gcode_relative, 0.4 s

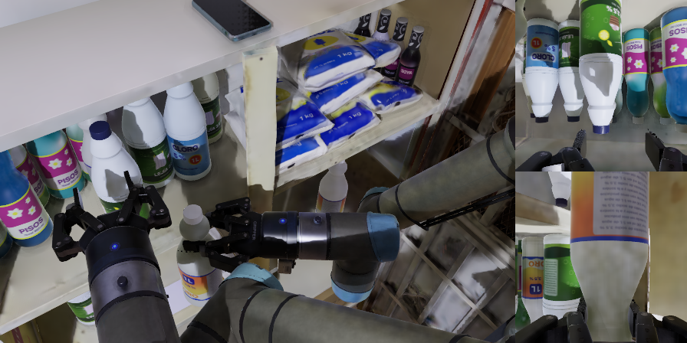R 431 307 98, 59 81 -6, -81 59 1, 43. L 471 406 237, 98 -16 -12, 16 99 0, 65. Camera 20 443 712, 57 -36 -74, -54 -84 0

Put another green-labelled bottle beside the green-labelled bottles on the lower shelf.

T1 G91 G1 X-1.7 Y-11.6 Z-7.5 A-0.2 B0.0 C-2.1 S4.0
T2 G91 G1 X6.7 Y-8.4 Z-6.6 A0.1 B0.7 C1.1 S65.5
